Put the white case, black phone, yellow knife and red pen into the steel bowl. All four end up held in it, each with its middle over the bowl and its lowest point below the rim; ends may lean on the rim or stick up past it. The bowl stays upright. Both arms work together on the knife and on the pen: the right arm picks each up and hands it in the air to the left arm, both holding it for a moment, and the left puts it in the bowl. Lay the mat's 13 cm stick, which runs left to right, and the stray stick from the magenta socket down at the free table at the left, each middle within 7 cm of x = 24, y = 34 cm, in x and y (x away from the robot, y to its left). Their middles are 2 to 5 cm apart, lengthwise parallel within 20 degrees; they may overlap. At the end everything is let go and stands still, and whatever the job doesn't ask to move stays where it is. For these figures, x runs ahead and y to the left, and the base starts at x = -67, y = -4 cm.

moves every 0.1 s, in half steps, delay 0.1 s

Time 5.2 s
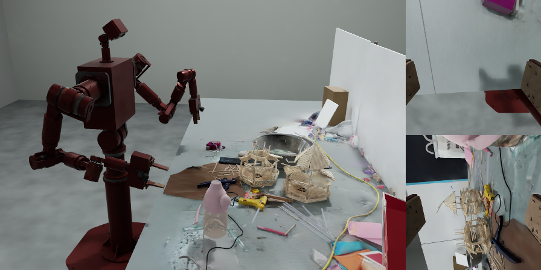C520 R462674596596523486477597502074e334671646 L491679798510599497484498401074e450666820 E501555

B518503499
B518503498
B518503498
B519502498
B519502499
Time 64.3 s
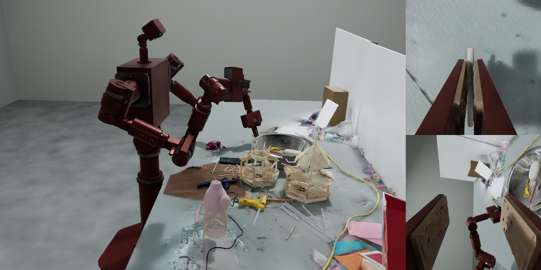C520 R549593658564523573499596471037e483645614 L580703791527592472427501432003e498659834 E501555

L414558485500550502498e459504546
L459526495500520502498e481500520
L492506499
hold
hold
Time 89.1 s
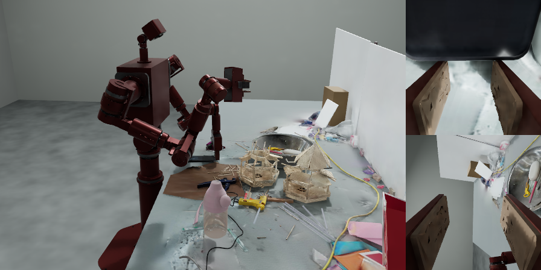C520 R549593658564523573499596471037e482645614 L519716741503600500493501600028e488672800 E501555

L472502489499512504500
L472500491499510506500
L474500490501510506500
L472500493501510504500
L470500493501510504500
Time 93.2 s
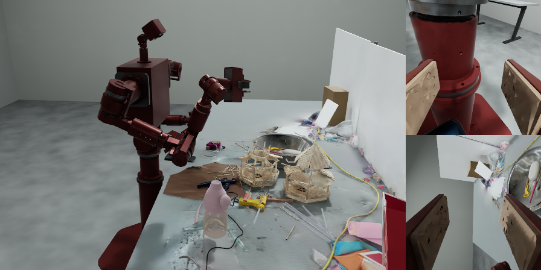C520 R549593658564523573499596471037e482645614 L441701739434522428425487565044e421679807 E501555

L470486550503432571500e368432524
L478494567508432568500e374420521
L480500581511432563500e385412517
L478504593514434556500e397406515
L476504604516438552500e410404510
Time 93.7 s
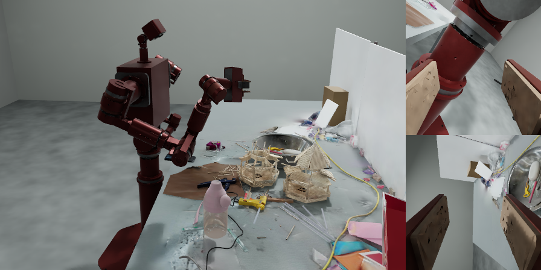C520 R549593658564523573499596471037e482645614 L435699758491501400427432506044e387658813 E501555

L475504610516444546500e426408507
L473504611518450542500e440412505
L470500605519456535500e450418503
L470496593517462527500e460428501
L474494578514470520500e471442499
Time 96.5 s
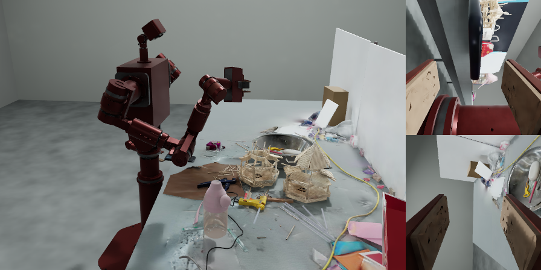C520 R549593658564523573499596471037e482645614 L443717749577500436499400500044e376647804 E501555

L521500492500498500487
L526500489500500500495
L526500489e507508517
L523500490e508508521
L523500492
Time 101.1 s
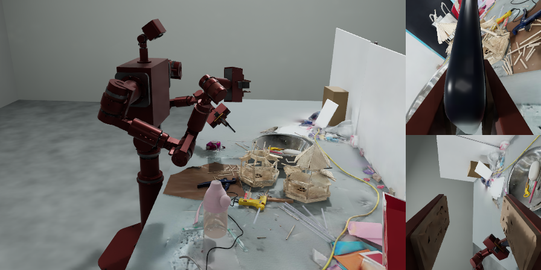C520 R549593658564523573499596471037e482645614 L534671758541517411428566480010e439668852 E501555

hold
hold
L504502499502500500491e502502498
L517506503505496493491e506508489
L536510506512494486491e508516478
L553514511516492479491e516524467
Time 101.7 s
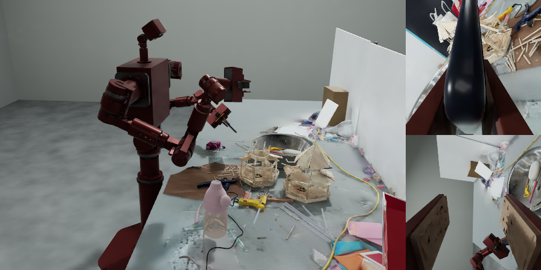C520 R549593658564523573499596471037e482645614 L536672759543519412431570481010e440670850 E501555

L567516512522488474491e520530456
L578520514525486471491e525532447
L585518519529486470491e532532439
L589516522531484470491e535532433
L591514522533482470491e536528428
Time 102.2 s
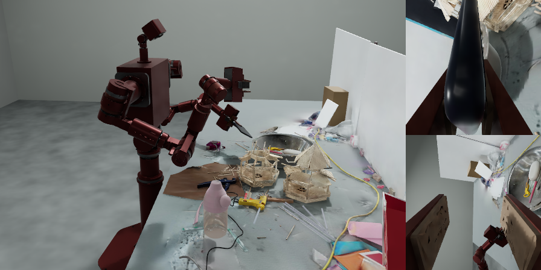C520 R549593658564523573499596471037e482645614 L556677764559526423453588493010e446677837 E501555

L589512521534482474491e539524426
L585510521535484478491e541520425
L579506520533484480491e540516428
L568502518531486482491e536510430
L559500514530488484491e533506435
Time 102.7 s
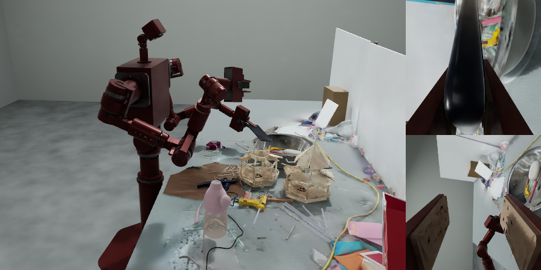C520 R549593658564523573499596471037e482645614 L578680770575532443472595517010e456682819 E501555

L549500512526488489491e529502444
L538498507521490492491e522500455
L527498505515494493491e518500466
L517498503508498497491e511500480
L506498501e505500493
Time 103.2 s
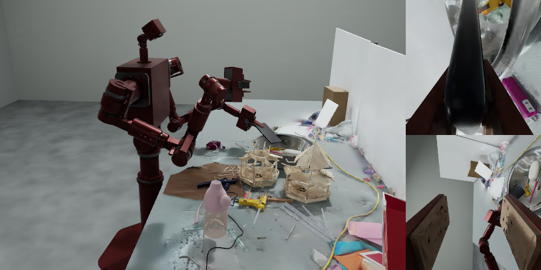C520 R549593658564523573499596471037e482645614 L588680773582536456478592534010e462683807 E501555

hold
hold
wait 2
L500512500
L500524500
L500528500502498500491
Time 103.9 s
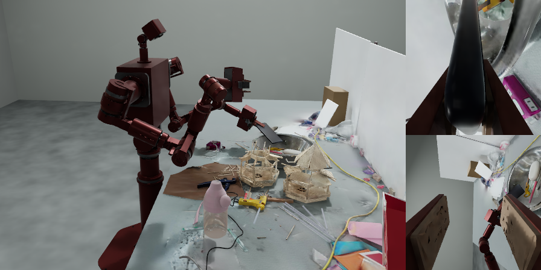C520 R549593658564523573499596471037e482645614 L589681773583535457479592534010e462683806 E501555

L498530500
L500530500
L500518500
L500506500500500500524
L500502500500500500524
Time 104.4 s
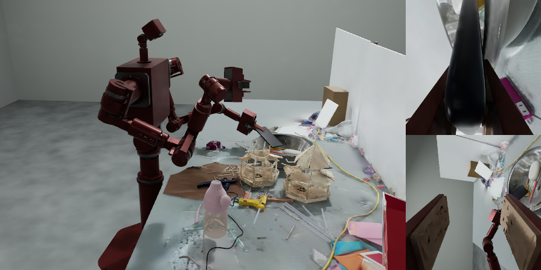C520 R549593658564523573499596471037e482645614 L589686773583535457479592534017e460684806 E501555

L500502500500500500510
L498502500
hold
hold
L496494509
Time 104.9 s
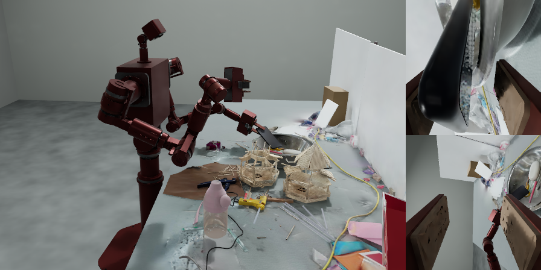C520 R549593658564523573499596471037e482645614 L589687773583535457479591534033e459684806 E501555

L489488518
L485488521
L485488521
L487490519
L481476530
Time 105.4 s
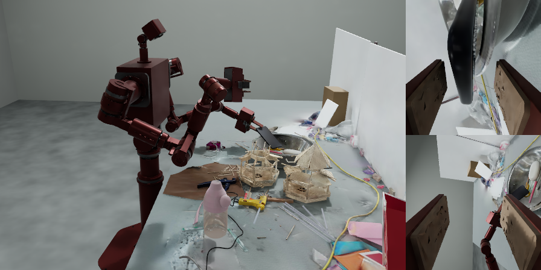C520 R549593658564523573499596471037e482645614 L586684777584535457479592534033e458684809 E501555

L471460544
L472432546
L475410541
L488442523
L497484505
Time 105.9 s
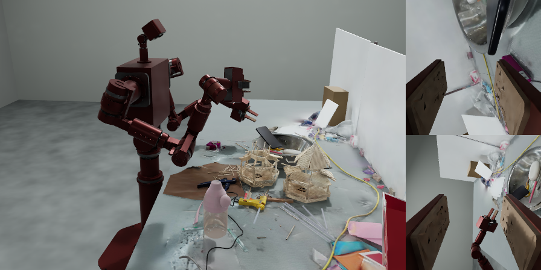C520 R549593658564523573499596471037e482645614 L580669787584535458479592534033e458683817 E501555

hold
hold
hold
hold
hold
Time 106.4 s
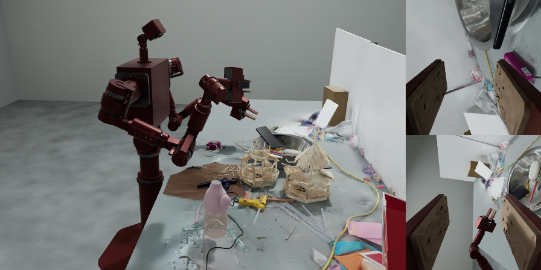C520 R549593658564523573499596471037e482645614 L580668787584535458479592534033e459683818 E501555

hold
hold
hold
hold
hold
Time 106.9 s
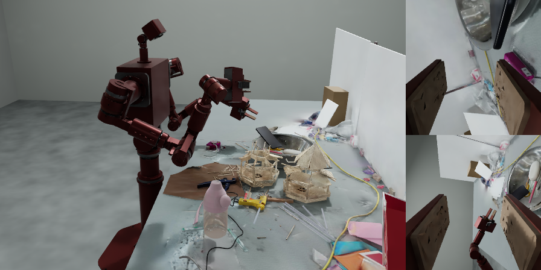C520 R549593658564523573499596471037e482645614 L579668787584535458479592534033e459683818 E501555

hold
hold
hold
hold
hold
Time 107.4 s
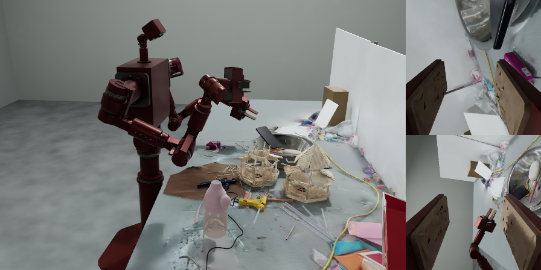C520 R549593658564523573499596471037e482645614 L579668787584535458479592534033e459683818 E501555

done
